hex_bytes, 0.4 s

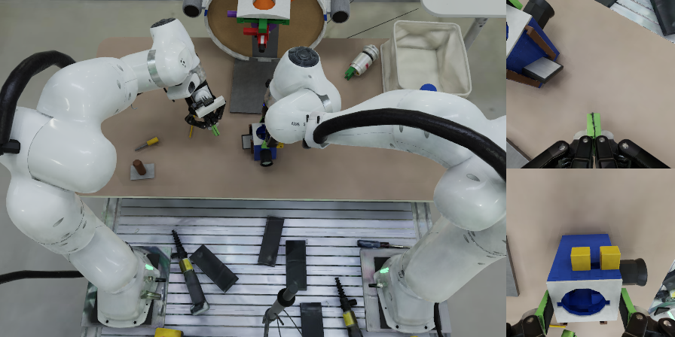R 21 1068 601, -21 98 -2, 9 -1 -100, 72. L -126 1093 627, 32 85 -41, -84 4 -55, 0. Camera 1165, -1 91 42, 100 1 0

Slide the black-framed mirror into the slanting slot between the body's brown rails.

800800800800800800A278587CA867A6E97458DFFD
